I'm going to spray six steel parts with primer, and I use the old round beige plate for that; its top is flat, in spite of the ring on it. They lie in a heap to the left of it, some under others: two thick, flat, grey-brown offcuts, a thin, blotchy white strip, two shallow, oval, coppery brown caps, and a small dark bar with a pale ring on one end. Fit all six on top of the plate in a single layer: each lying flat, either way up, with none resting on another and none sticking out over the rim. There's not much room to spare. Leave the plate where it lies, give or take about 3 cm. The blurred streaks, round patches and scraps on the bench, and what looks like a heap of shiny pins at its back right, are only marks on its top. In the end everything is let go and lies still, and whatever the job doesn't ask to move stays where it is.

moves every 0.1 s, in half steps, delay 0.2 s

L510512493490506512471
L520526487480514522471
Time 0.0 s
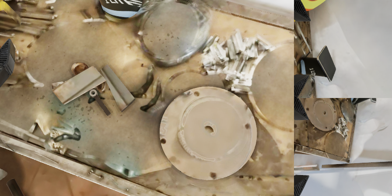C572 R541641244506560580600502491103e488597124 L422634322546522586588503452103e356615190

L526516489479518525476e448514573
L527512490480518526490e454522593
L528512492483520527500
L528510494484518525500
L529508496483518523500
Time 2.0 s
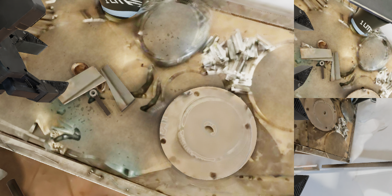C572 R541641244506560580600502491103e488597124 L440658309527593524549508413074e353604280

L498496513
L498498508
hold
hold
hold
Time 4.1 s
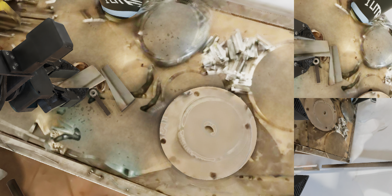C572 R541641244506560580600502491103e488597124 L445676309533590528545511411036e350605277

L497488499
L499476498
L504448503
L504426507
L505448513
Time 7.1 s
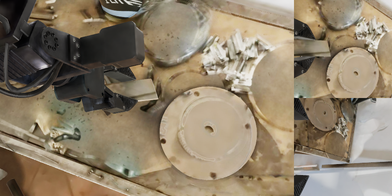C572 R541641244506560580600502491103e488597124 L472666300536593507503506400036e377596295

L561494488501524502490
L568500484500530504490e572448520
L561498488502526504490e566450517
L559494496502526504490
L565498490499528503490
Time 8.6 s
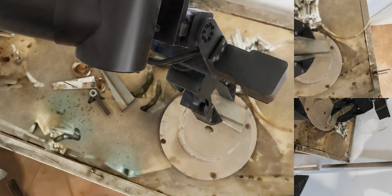C572 R541641244506560580600502491103e488597124 L511669291526595484445501416036e418576298

L503516494
L502516499
L501516497
L500516496
L501514497
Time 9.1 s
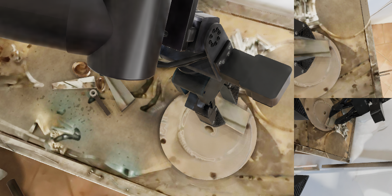C572 R541641244506560580600502491103e488597124 L512672291526595483445500417036e420579296

L501510497500502500514
L501506497500502500509e498514496
L501504497500502500506e498512496
L499506494
L496506497
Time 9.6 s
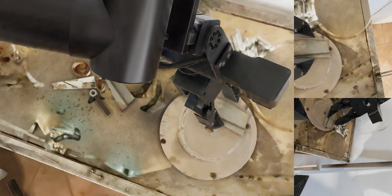C572 R541641244506560580600502491103e488597124 L512674291526595483444501417044e420581296

L497506499
L497506499
L497506499
L497506499
L497506499
L497504499
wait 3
L498490501
L500476500
L501458502
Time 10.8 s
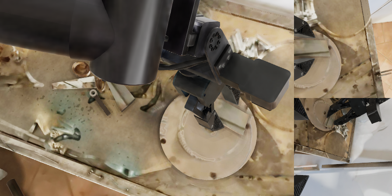C572 R541641244506560580600502491103e488597124 L512674290526595482444500417044e420582296

L504450503
L472454515501508497500
L442462527501514497500
L411480545502516499527e409484533
L398492548500520500527e399490527
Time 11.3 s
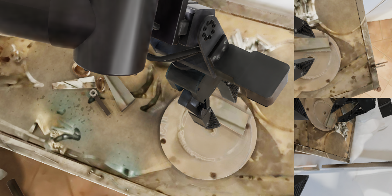C572 R541641244506560580600502491103e488597124 L510666289525595481441499419044e417577298

L390502545497522499520
L390504545500524500508
L389504548500524500500
L391502547500522500500
L405504544500518500500
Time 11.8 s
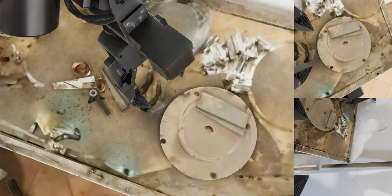C572 R541641244506560580600502491103e488597124 L483664300521594474424500435071e391573304

L421502535500516500500e437504493
L442502527500510500500e452508491
L459502517499506498500
L480500509
L492500506
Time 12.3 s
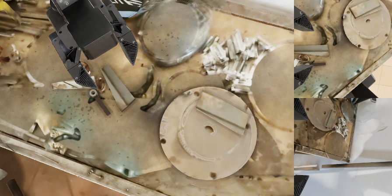C572 R541641244506560580600502491103e488597124 L463665308517594471414500448071e376572304

hold
hold
hold
L504510495496500497470
L508518489491500496470
L509524484488498495477
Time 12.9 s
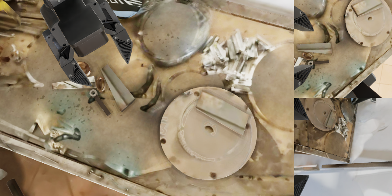C572 R541641244506560580600502491103e488597124 L462665309518594471414500449068e374572303

L511524483489498492492
L509532486492500493500
L506538490494500497500
L505536493
L503530494
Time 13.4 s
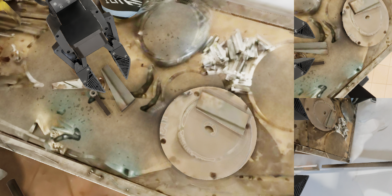C572 R541641244506560580600502491103e488597124 L463671306522590463414500449042e375577302

L503522496
L503514496
L503508496500500500472
L503504496500500500472
L504502498500500500479
